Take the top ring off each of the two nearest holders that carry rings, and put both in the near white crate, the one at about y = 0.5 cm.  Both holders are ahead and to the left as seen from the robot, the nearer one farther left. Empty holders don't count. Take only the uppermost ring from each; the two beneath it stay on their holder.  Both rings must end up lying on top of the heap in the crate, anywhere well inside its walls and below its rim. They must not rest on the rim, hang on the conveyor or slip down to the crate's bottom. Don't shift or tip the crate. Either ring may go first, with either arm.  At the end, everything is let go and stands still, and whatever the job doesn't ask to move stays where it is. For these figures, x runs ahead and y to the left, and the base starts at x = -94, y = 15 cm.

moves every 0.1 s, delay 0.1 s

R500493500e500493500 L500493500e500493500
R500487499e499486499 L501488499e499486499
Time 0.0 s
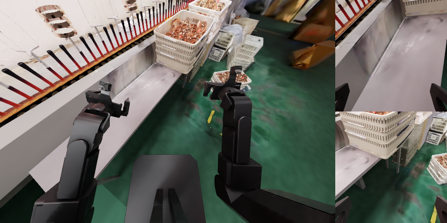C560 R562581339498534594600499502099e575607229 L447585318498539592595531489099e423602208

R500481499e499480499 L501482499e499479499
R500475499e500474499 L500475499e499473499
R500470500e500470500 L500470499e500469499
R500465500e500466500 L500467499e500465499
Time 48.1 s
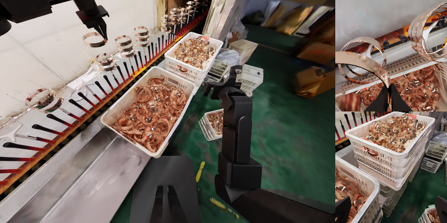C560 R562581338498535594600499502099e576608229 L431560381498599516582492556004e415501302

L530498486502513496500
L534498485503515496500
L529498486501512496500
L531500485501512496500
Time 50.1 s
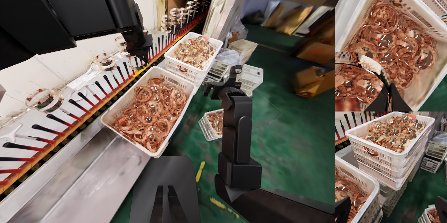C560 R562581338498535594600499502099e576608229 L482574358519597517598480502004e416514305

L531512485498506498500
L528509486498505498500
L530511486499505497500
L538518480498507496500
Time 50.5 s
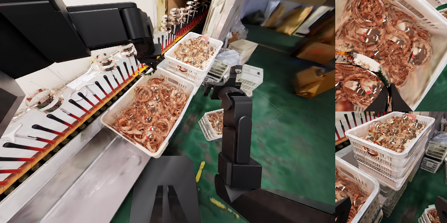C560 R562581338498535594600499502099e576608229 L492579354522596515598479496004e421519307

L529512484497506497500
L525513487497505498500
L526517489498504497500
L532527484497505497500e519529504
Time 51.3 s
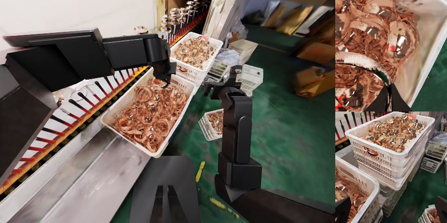C560 R562581338498535594600499502099e576608229 L508594345528596508595474485004e430532309

L512525494496501499500
L506524498497500499500
L504530502498500498500
L504541498495499499500
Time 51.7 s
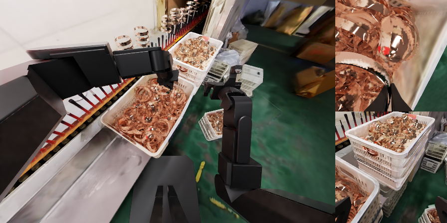C560 R562581338498535594600499502099e576608229 L512603345531595505594470483004e433539309

L503530497496499500500
L502527500497500499500e507521495
L502531502497500498500e507524493
L502543497494498498500
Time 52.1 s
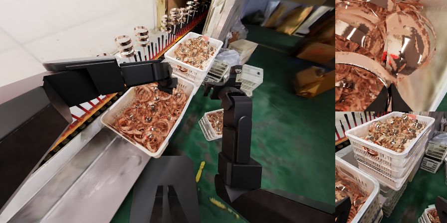C560 R562581338498535594600499502099e576608229 L511616344532595501593469482004e434546307

L503526499496499499500
L502523502497498500500
L502526502498499499500
L502531499497499499500
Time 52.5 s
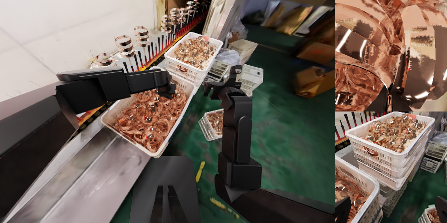C560 R562581338498535594600499502099e576608229 L512626344534594498593467483004e437553306

L501527498496499499500
L501518501
L501515500
L502514499
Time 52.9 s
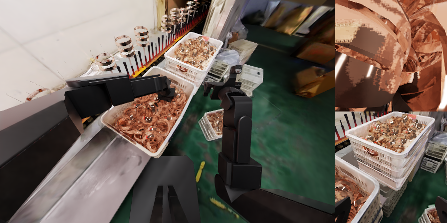C560 R562581338498535594600499502099e576608229 L512633344535594496592465484004e439557304

L503514497
L503513498e506511495
L503512497e506511495
L504512495497499499500
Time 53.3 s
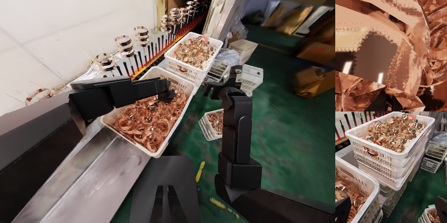C560 R562581338498535594600499502099e576608229 L511638344533594496593467484004e441559304

L504508499
L503506501
L504504499499499499521
L504503498499499499521
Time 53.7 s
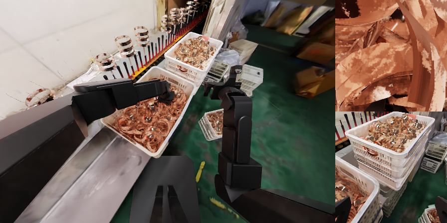C560 R562581338498535594600499502099e576608229 L511640344533594495593466484011e441560303

L504502498499499499512
L504502498
L504502498
L503501499
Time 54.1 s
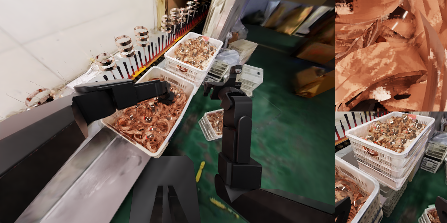C560 R562581338498535594600499502099e576608229 L512641343534594495593466484023e442561303

hold
hold
hold
hold
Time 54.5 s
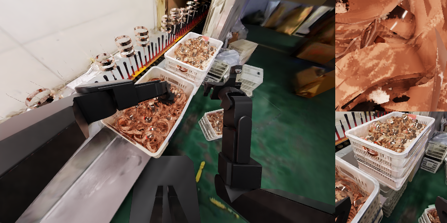C560 R562581338498535594600499502099e576608229 L512641343534594495593466485023e441560303

hold
L501476500503499502500
L500452500507498503500
L507431500510502501500
L502423509511501501500
L502426507511502501534e485471508
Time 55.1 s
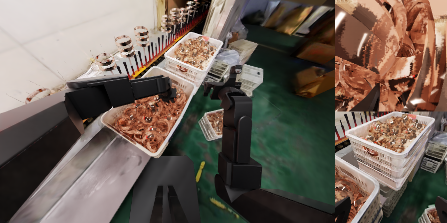C560 R562581338498535594600499502099e576608229 L512623343528596504595473488023e438555305

L501430502510502502534e488473507
L502432499509501501540
L501429503511501502536
L499452504508501501524
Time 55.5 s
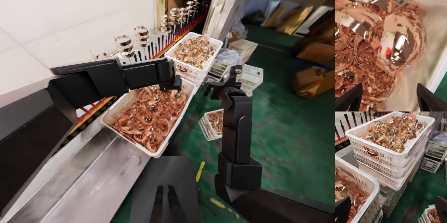C560 R562581338498535594600499502099e576608229 L513599343523596514597479487082e436545308

L498479503505502500508
L495495500
L494497500
L495497500
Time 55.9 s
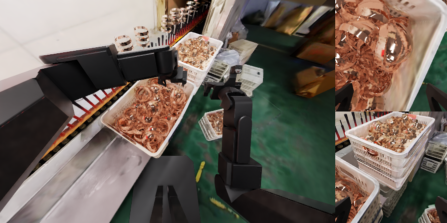C560 R562581338498535594600499502099e576608229 L514594344524596517596479485089e435540309

L494497500
L496497500
L498498500
hold
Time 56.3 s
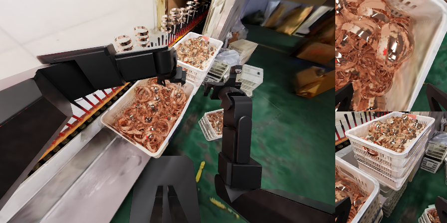C560 R562581338498535594600499502099e576608229 L513593344524595518596479485089e434540309

hold
hold
hold
hold
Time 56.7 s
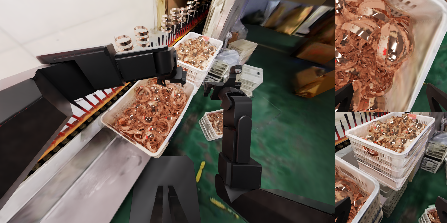C560 R562581338498535594600499502099e576608229 L513593344524595518596479484089e434540309

hold
hold
hold
hold
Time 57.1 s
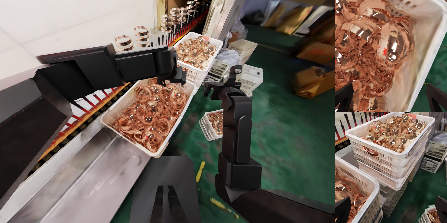C560 R562581338498535594600499502099e576608229 L512593344524595518596479485089e434540309

hold
hold
hold
hold
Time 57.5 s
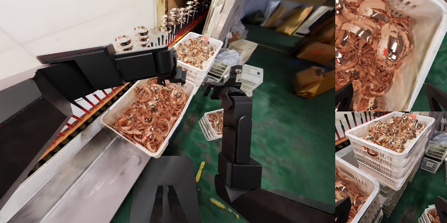C560 R562581338498535594600499502099e576608229 L512593344524595518596479485089e434540309

done
